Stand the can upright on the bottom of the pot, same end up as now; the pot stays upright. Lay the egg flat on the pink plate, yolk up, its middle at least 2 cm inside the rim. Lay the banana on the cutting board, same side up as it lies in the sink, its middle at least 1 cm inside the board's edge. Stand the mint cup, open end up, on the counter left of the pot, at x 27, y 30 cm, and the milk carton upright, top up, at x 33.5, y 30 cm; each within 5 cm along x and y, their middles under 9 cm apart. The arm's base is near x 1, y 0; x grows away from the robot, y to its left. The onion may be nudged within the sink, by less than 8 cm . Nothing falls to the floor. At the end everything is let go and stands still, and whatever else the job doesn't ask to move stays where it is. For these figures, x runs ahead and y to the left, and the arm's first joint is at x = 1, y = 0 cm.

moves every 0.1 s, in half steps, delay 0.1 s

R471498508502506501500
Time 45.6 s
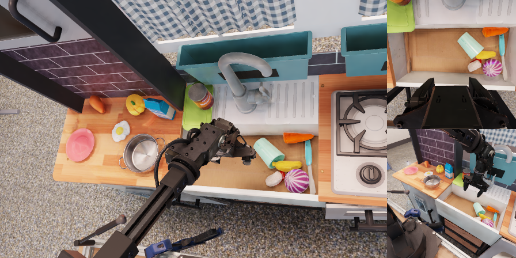C562 R460653286493600502401493512053

R436500517501512503500
R420500521500512504500
R414500524502508505500
R415502527502510505500
R421502528503510504500
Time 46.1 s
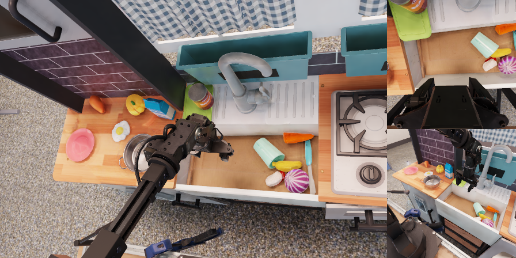C562 R446653290492600502404491525053

R420502525503508504500
R417502523500510504500
R420500523503510504500
R420502523503510504500
R416506521500510504500
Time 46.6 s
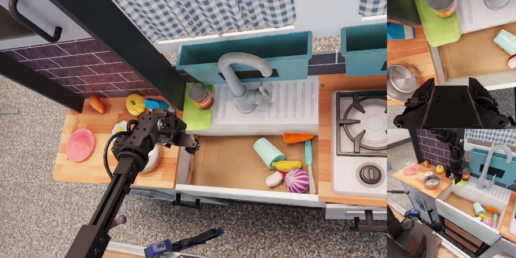C562 R430652295491599505407490536053

R419506520500510504500
R419510520500510504500
R416512521501510503500
R422514517501508503500
R421514515503508504500
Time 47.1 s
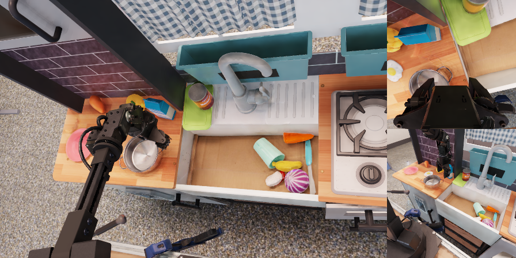C562 R413653301490599507412488545053

R420516516503512504500
R420520514501510503500
R418522513500510504500
R418524513501510503500
R423526511499508502500
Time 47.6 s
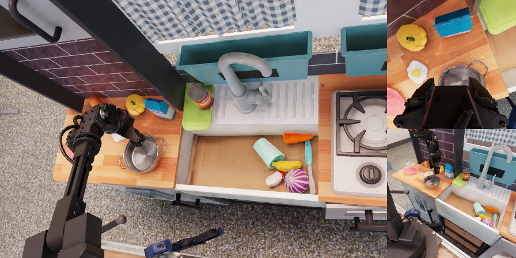C562 R396656306488599509419485556053

R422526508499508502500
R430524506499510502500
R437524502497508501500
R448520501
R464522500499502502500
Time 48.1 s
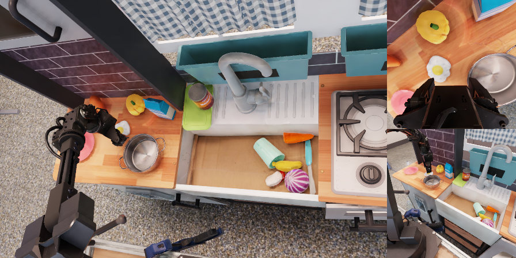C562 R382661309488599510424484563053

R473526500
R480526499
R480522499502502501500
R483518498
R483518498
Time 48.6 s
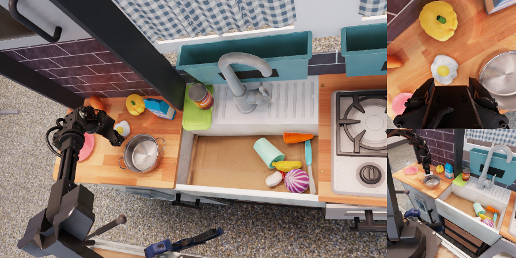C562 R380665310488599511424484564053

R483520498
R482518500501502503500
R484512496
R489508495
R489504495
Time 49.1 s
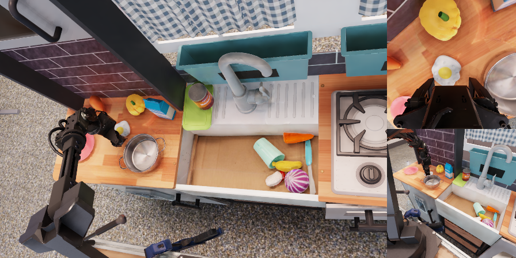C562 R379667311488599511425484564053

R488504496
R489504495
R489504495
R493502496
R495504497
hold
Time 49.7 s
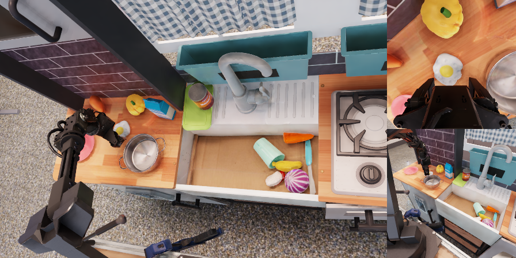C562 R378668310487599511425483564053

hold
hold
hold
R496512500501504498500
R490524502499510497500
R490528502498506499500
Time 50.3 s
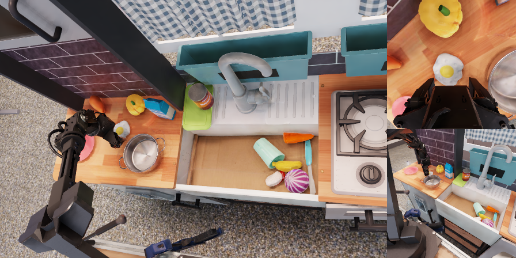C562 R377670310488599511428484567053

R494526504500502500500
R497516505498502499500
R496506503496500498500
R494502504494500495500
R493502505495500493500
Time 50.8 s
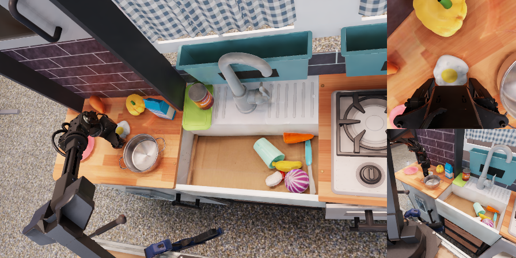C562 R375673312488599511429484569053

R497508501487498482500
R502510496477498475500
R500508500484498483500
R500504500494500495500
hold
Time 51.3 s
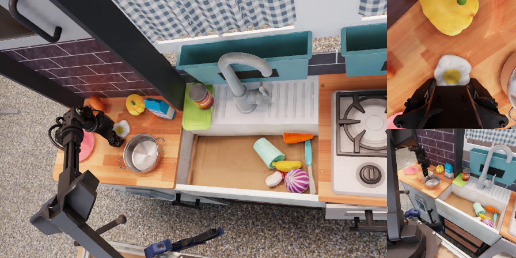C562 R374675312499600501427499569053

hold
R504498500499500497495
R503498499499500497495
R503500499498500499495
R503500499498500499495
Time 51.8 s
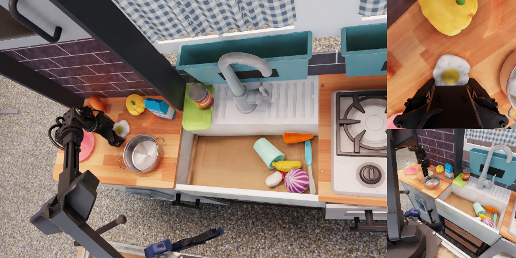C562 R374675312500600500428500569049

R503500499500500500495
R500500500500500500495
R497478501502500501508
R495456502
R483440498
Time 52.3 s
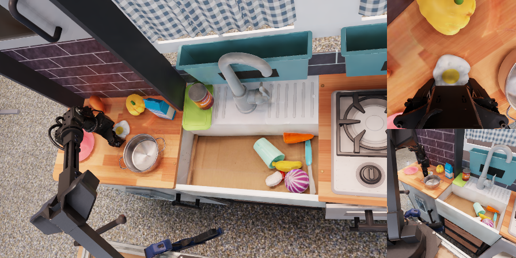C562 R375674311501600498428503569049

R470428496
R475452496
R487480498
R498494499
hold
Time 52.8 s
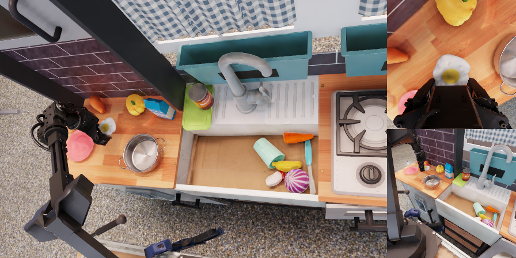C562 R370664311500600499427501569049

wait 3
R471502490503496504500
R442506482504494506500
R422510477505492507500
R442506482505492507500
R448512479502492505500
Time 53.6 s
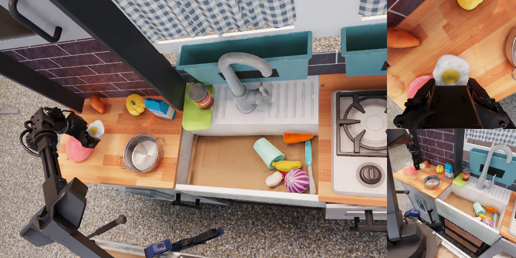C562 R360664307498600502424497565049

R437508478502492505500
R431508477502492505500
R440522481503494504500
R439538479502494501500
R459542488502496501500
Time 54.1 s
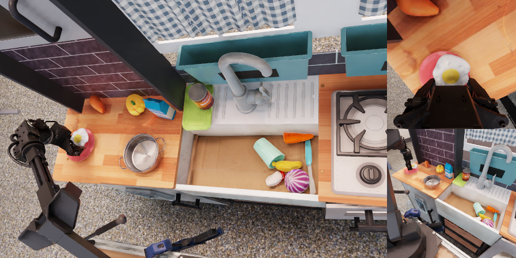C562 R346666305493600506423491563049

R478540496502498501500
R491522500
R495508502
R496504503503500504514
R496504503503500504505
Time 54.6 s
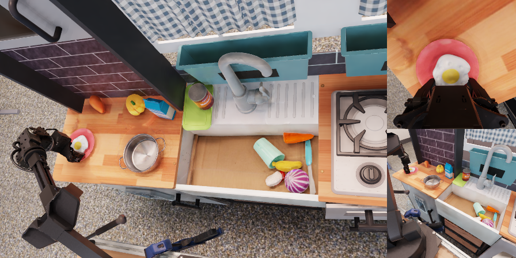C562 R344671303494600505422492562050

R500506500500500500500
R503512495
R513476500497500501500
R523442507
R535424511
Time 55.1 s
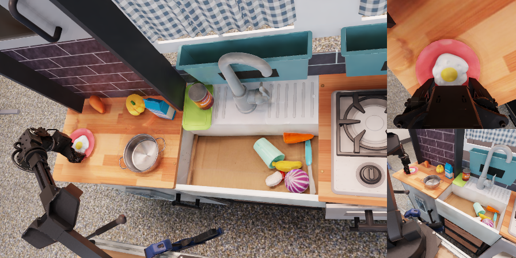C562 R345668303494600505422492562053

R545416509
R538450510
R518482504
R505500498
R503504495
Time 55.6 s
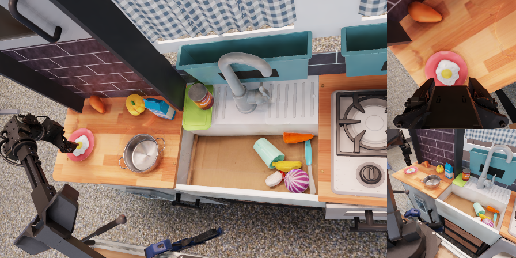C562 R351656306493599508423490563053

R503504495
R502504496
R499502497
R501502498
hold
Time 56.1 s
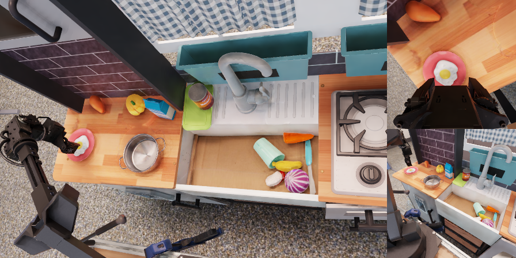C562 R351657306494600507422491562053

R529492505504496497500
R557488511510492494500
R562484511512492495500
R569476519513492495500
R572478516512492495500
R565482512510494494500
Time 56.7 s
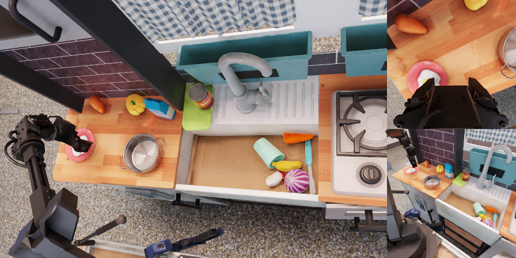C562 R366655305500600510416495554053

R567482513512492495500
R573484514512490495500
R569486514512494495500
R567486518512494495500
R572490518513490493500
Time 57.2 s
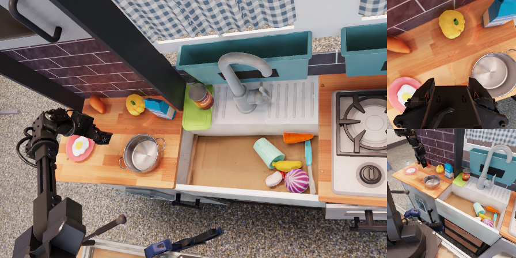C562 R382652307505598517411496546053

R567492518513492493500
R569494519512494495500
R568496520512492495500
R566498520510492494500
R543500512506496496500
